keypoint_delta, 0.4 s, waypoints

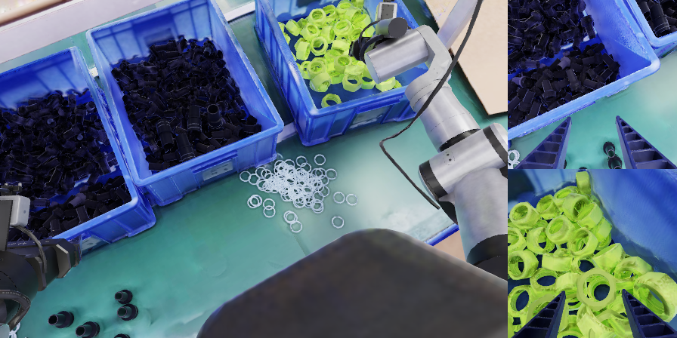R 306 754 654, 7 69 72, 100 0 -10, 63. L -335 628 125, -3 82 57, 100 0 7, 50. Camera 862, 0 92 38, 100 0 0

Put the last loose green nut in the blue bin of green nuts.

R495403458495499502504499502 L500500500505500500496500499
